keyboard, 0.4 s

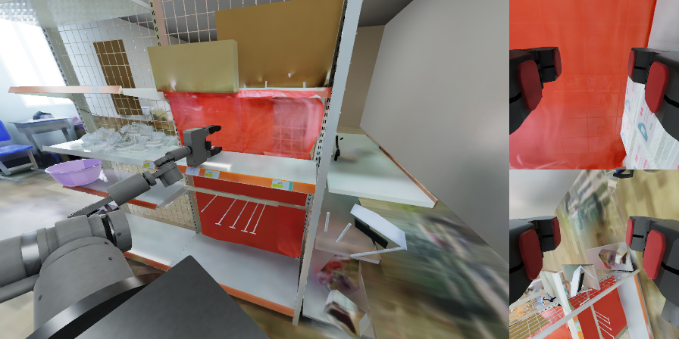R 501 236 -248, 51 64 58, -44 77 -46, 106. L -228 287 1047, 29 7 95, -7 100 -5, 106. Base. Head 40 26. Camera 376, 0 43 90, 100 0 0

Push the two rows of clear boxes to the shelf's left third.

L> d12 r35 s29 e1 B 0 0 0.1
